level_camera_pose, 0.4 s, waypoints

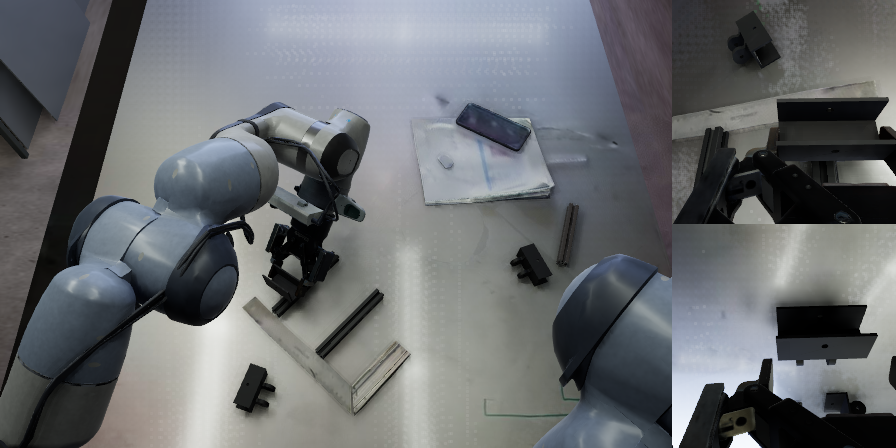R 493 1051 388, -14 85 52, -96 0 -26, 87. L -96 1054 507, -37 61 -70, -70 31 65, 77. Camera 1105, 0 85 52, 100 0 0
R623763347486585552404500474087 L476764377463561430430531565077

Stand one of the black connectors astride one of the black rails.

R623763347485585551404499473088 L477765376463562431428529564036
